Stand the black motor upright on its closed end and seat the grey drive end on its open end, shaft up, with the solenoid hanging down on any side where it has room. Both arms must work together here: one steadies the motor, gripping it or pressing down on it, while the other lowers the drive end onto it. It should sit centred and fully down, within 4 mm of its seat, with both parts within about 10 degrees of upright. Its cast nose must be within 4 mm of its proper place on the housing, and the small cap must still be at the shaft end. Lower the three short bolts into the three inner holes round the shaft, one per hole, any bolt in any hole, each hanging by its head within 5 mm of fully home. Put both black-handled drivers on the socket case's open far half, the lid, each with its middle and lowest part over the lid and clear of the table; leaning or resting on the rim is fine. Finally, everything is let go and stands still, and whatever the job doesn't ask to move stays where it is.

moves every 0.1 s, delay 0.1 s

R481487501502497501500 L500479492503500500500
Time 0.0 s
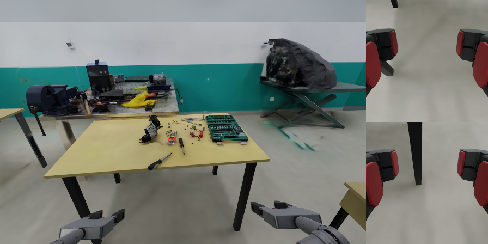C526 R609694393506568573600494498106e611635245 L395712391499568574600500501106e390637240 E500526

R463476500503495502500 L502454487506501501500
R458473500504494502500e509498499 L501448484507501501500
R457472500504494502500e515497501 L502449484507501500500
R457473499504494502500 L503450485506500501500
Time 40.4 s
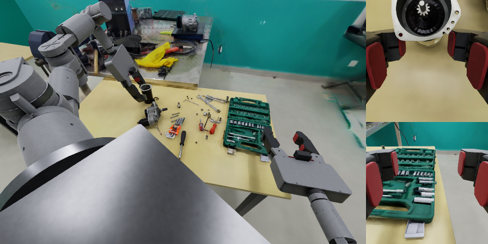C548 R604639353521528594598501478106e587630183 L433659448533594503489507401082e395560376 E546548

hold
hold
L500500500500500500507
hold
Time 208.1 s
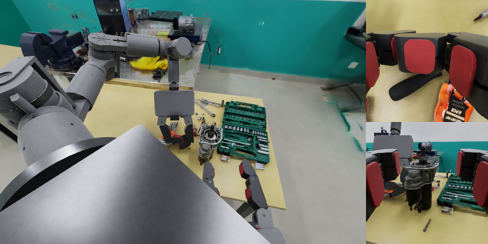C548 R538616310494497600600502506106e599624157 L494663356501583444400502502001e436551384 E546548

hold
hold
hold
hold
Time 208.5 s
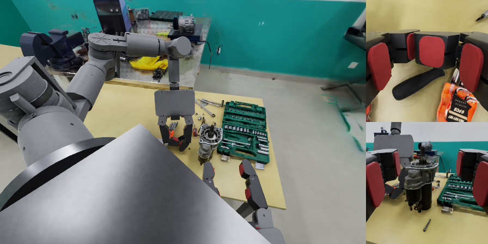C548 R538616310494497600600502506106e599624157 L493663356501583444400502502001e436551384 E546548

hold
hold
hold
hold
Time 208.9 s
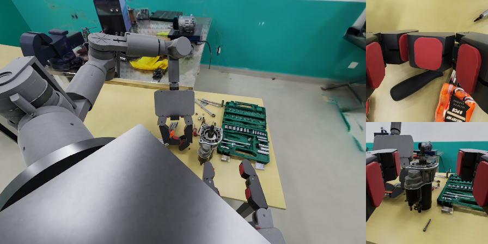C548 R538616310494497600600502506106e599624157 L494663356501583444400502502000e436551384 E546548

hold
hold
hold
hold
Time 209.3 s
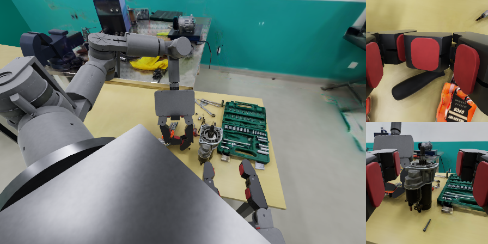C548 R538616310494497600600502506106e599624157 L494663356501583444400502502001e436551384 E546548

hold
hold
hold
hold
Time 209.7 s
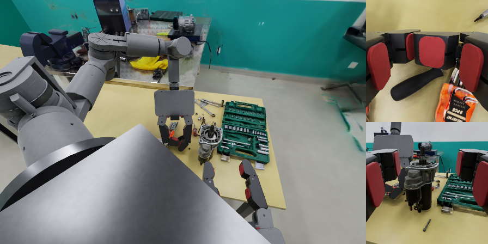C548 R538616310494497600600502506106e599624157 L493663355500583444400502502001e436551384 E546548

hold
hold
hold
hold
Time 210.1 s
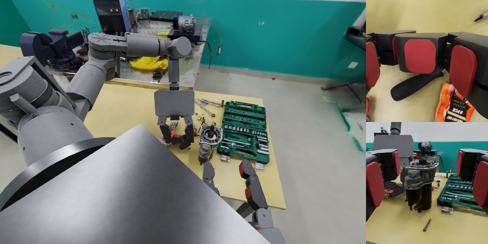C548 R538616310494497600600502506106e599624157 L494663356501583444400502502001e436551384 E546548

hold
hold
hold
hold
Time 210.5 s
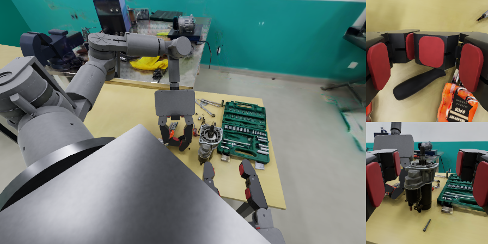C548 R538616310494497600600502506106e599624157 L494663356501583444400502502001e436551384 E546548

hold
hold
hold
hold
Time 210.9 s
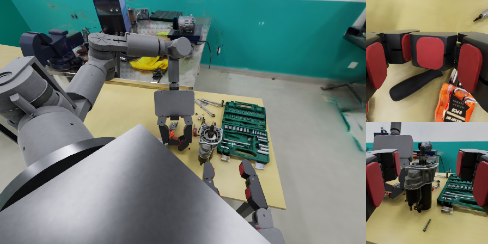C548 R538616310494497600600502506106e599624157 L493663355500583444400502502000e436551384 E546548

hold
hold
hold
hold
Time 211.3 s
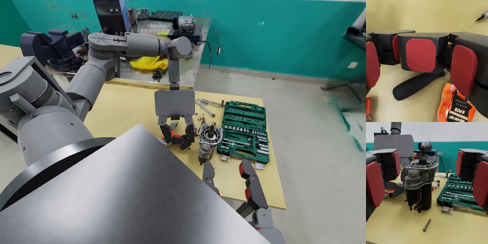C548 R538616310494497600600502506106e599624157 L494663356501583444400502502001e436551384 E546548

hold
hold
hold
hold
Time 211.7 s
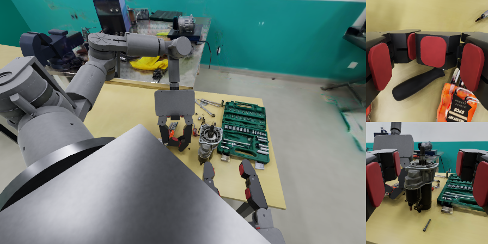C548 R538616310494497600600502506106e599624157 L494663355501583444400502502001e436551384 E546548

hold
hold
hold
hold
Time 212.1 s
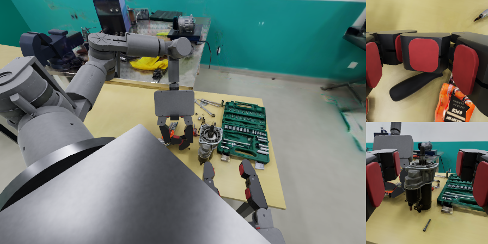C548 R538616310494497600600502506106e599624157 L494663356501583444400502502000e436551384 E546548

hold
hold
hold
hold
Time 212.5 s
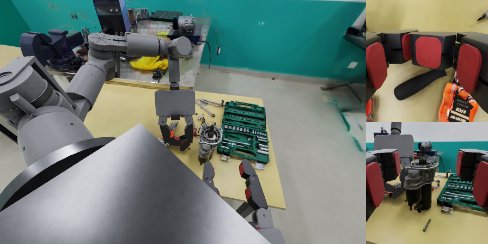C548 R538616310494497600600502506106e599624157 L494663355501583444400502502001e436551384 E546548

hold
L500492500
L499483500
L500482502500500500535
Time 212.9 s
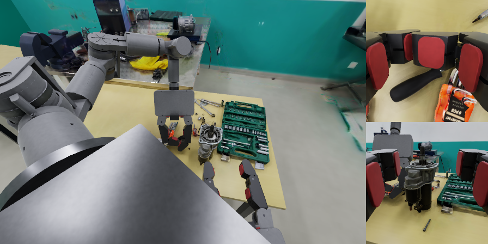C548 R538616310494497600600502506106e599624157 L493662355500583444400501503001e436551384 E546548

L501483504500500500535
L500484504500500500540
L500484504500500500535
L500483505500499500540
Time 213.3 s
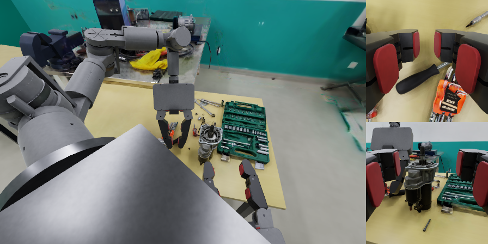C548 R538616310494497600600502506106e599624157 L493654357500583444400502503055e435548384 E546548

L500483504500500500540
L500491502500500500525
L500498501500500500507
hold
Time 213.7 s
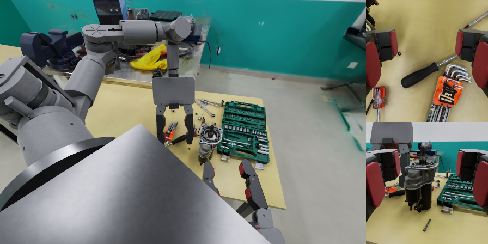C548 R538616310494497600600502506106e599624157 L493649359501583445400502502106e435545384 E546548

hold
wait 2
L500501503504507498500
L500503507507514496500
L499504509508517495500
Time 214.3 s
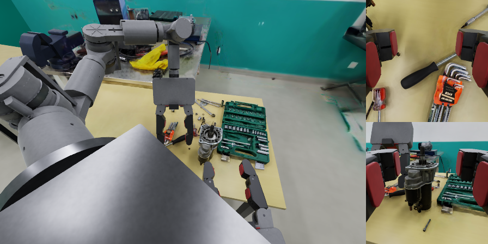C548 R538616310494497600600502506106e599624157 L492649359498585447400503509106e436545384 E546548

L499503509508517495500
L499503509508517495500
L500503510508516494500
L500503508508517494500
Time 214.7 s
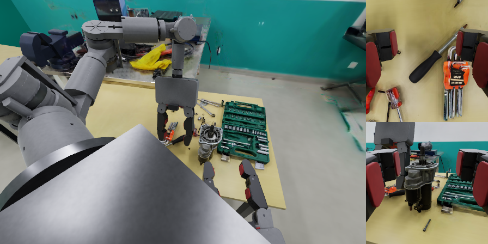C548 R538616310494497600600502506106e599624157 L492651362493591459406508535106e436542384 E546548

L501503508509517495500
L502504509509516495500
L503504508508516495500
L502502504504509497500
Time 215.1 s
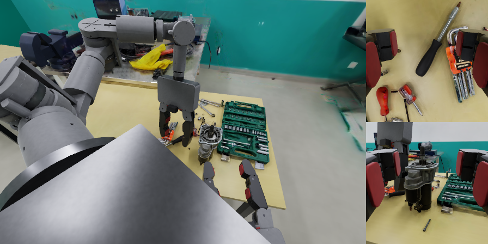C548 R538616310494497600600502506106e599624157 L492652366491596473419509558106e435541383 E546548

L503502504504508497500
L504503505506512496500
L503502504505511497500
L503502503505509497500
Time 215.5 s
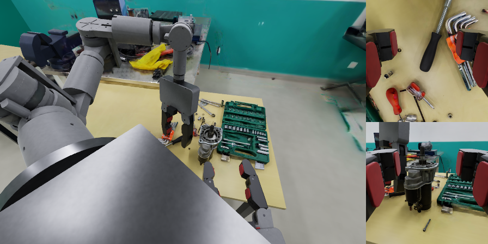C548 R538616310494497600600502506106e599624157 L494653367492598481429508570106e433540383 E546548

L504503504505509497500
L503503503504509497500
L503502502504507497500
L503501502503506498500
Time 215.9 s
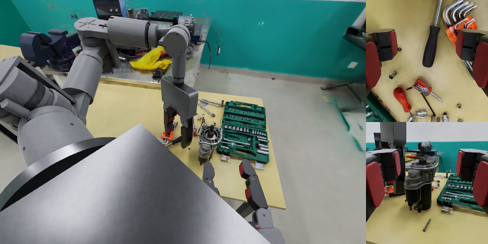C548 R538616310494497600600502506106e599624157 L495654368495599488440506580106e432540383 E546548

L503502503503507498500
L503502503504507498500
L503502502504507498500
L503502502503506498500
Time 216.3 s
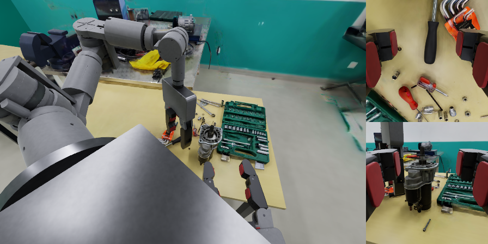C548 R538616310494497600600502506106e599624157 L496655369497600494448504585106e431541383 E546548

L503502502503506498500
L503501503503507497500
L503502503503507497500e495509501
L503502503504507498500e497510501
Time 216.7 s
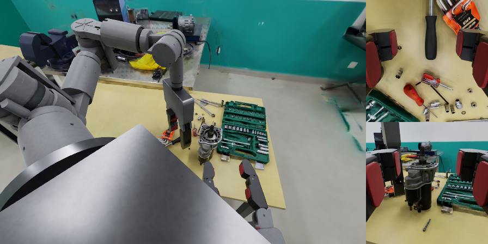C548 R538616310494497600600502506106e599624157 L498655370500600498457502590106e430541383 E546548

L501502502504507499500
L501501501502503499500
hold
hold
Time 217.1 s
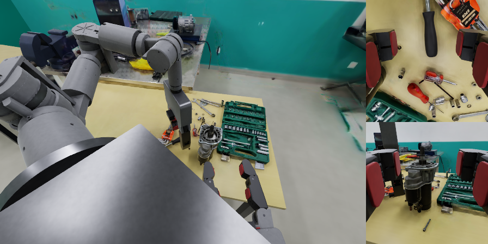C548 R538616310494497600600502506106e599624157 L498656371502600502464499593106e429544384 E546548

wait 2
L500502500500500500487
L500503501500500500487
L500504501
L500503500
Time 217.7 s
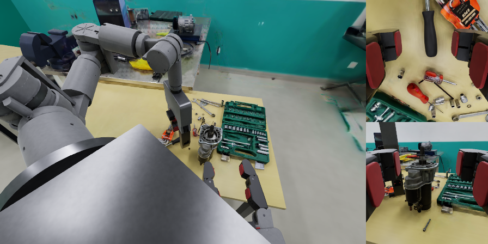C548 R538616310494497600600502506106e599624157 L499656371502600502464499593095e428544384 E546548

L500502501499500500485
L500503501499501500489e501510501
L500504500500501500515e501511501
L500503500
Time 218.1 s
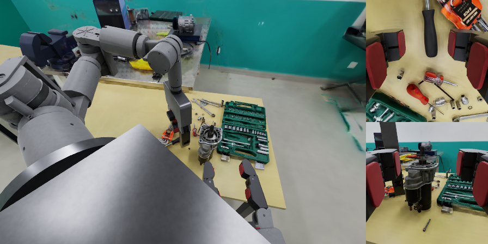C548 R538616310494497600600502506106e599624157 L499658371503600501464500593080e428546384 E546548

L500503500500500500489
L500503500500500500493
L500504501500500500517
L500503501
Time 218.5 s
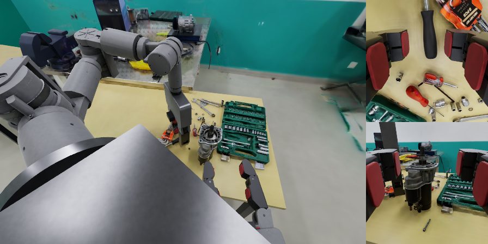C548 R538616310494497600600502506106e599624157 L499659371502600502464499593065e428548384 E546548

L501502500500500500493e502509500
L501503501500500500492e502510500
L498505501500500501506
L499503500
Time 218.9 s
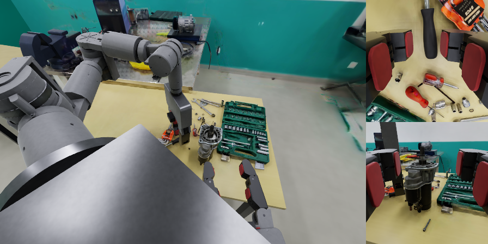C548 R538616310494497600600502506106e599624157 L499660372503600502464499593049e428550384 E546548

L500502500
L501503500
L501504500500500500495
L500502500e499509500
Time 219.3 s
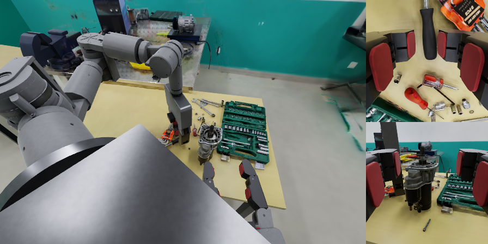C548 R538616310494497600600502506106e599624157 L499661372502600502464499593042e429551384 E546548

L500502500500500500512e499510500
L498505499
L500504500
L500502500500500500507
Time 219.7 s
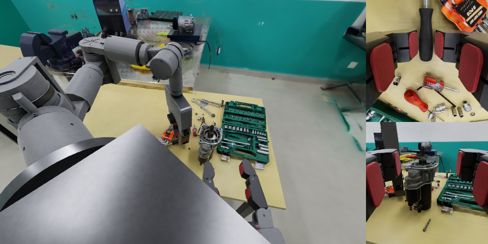C548 R538616310494497600600502506106e599624157 L499663372502600502464499593045e429554384 E546548

L500502500
L500503500
L500504500e499509500
L500504500500500500507e499510499
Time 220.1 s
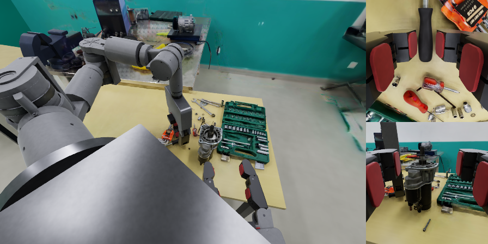C548 R538616310494497600600502506106e599624157 L499664372502600502464499593048e429554384 E546548

L499505499
L500504500
L500502500500501500507
hold
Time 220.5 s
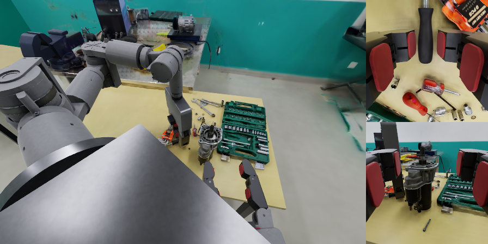C548 R538616310494497600600502506106e599624157 L499665372502600502463499593046e429557384 E546548

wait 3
L500499500
L500498500
L499498499
hold
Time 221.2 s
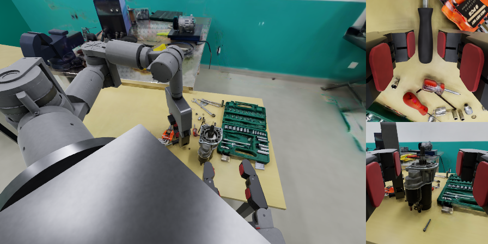C548 R538616310494497600600502506106e599624157 L499665372502600502464499593048e429557384 E546548

hold
hold
hold
hold
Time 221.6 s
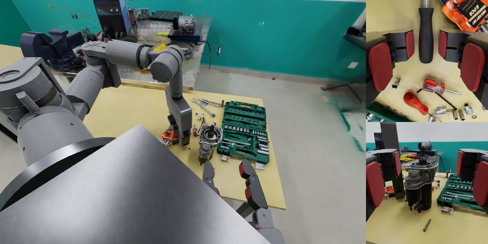C548 R538616310494497600600502506106e599624157 L499665372502600502464499593050e429557384 E546548

L500500500500499500460
L500500500500499500462
L501500500500500500494
L500500500500500500507
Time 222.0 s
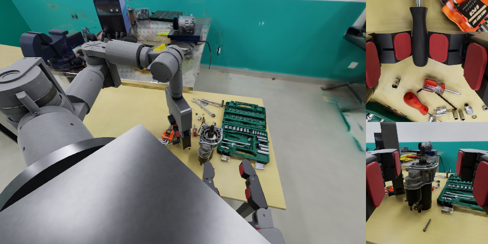C548 R538616310494497600600502506106e599624157 L499665371502600501464499593010e429557384 E546548

hold
L500500500500500500506
L501500500500500500506
L500500500500500500506
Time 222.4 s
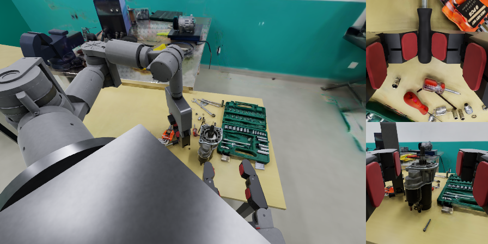C548 R538616310494497600600502506106e599624157 L499664372502600502464499593008e429557384 E546548

L501499500500500500506
L500500500500500500506
L499501500500500500506
L500500501500500500506
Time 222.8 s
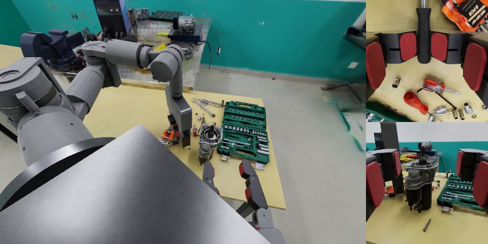C548 R538616310494497600600502506106e599624157 L499664372502600502464499593007e429557384 E546548

L500500500500500500506
hold
L500500500500500500506
L500500501500500500506
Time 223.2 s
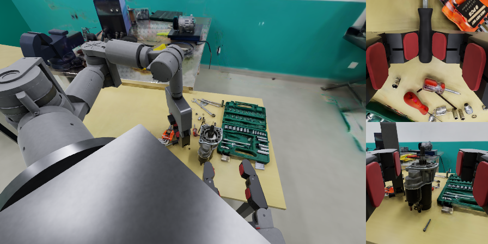C548 R538616310494497600600502506106e599624157 L499664372502600502464499593007e429557384 E546548

L500500500500500500506
L500500500500500500506
L500500500500500500506
hold
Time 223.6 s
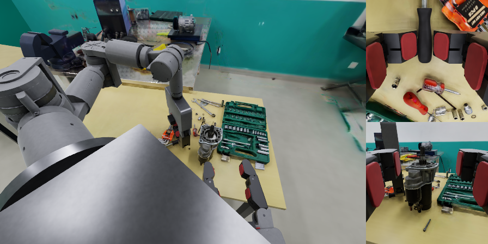C548 R538616310494497600600502506106e599624157 L499664372502600502464499593010e429557384 E546548

hold
L500500500500500500506
L500500500500500500506
L500500500500500500506
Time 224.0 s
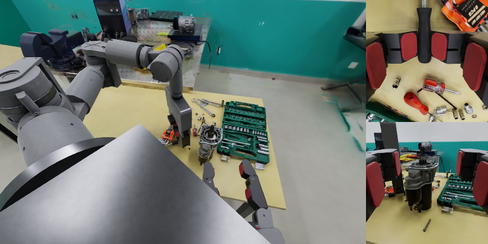C548 R538616310494497600600502506106e599624157 L499664372502600502465499593007e429557384 E546548

L500500500500500500506
hold
L500500500
L500498500500500500506
